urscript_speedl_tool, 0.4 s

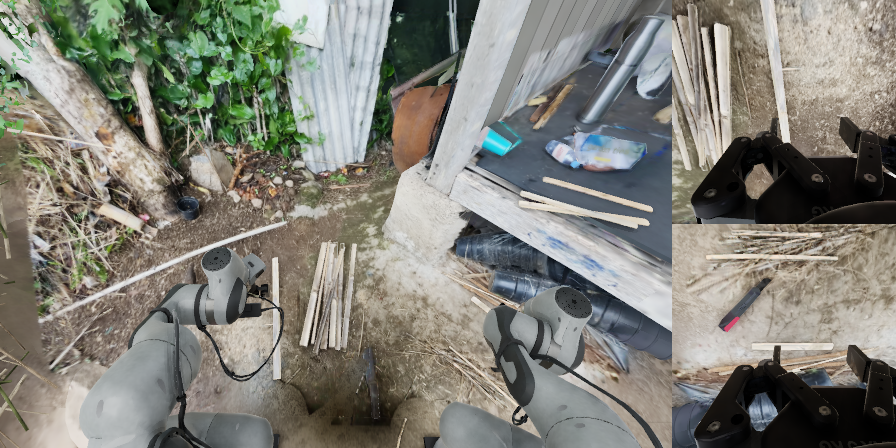R 522 894 384, 11 96 25, -70 -10 71, 72. L -287 904 497, -1 97 23, -100 1 -6, 69. Camera 1141, -1 74 68, 100 1 0

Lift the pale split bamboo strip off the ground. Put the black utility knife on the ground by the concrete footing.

speedl(in_tool([-0.023, -0.176, 0.203, 0.25, 0.27, 1.03]), a=5) # right
rq_move(78) # right
speedl(in_tool([-0.025, -0.047, 0.216, -0.01, 0.38, -0.13]), a=5) # left
rq_move(93) # left
